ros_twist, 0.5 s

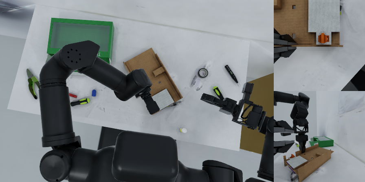R 306 -241 214, 24 96 -16, -2 -16 -99, 20. L 302 39 59, 0 -1 -100, -64 77 0, 4. Camera 153 29 1191, 13 3 -99, 17 -98 0

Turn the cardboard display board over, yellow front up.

right_twist: {linear: {x: 0.001, y: -0.001, z: 0.001}, angular: {x: 0.00, y: 0.00, z: 0.00}}
right_gripper: {position: 0.019}
left_twist: {linear: {x: -0.006, y: -0.009, z: 0.164}, angular: {x: -0.28, y: 0.06, z: 0.44}}
left_gripper: {position: 0.000}
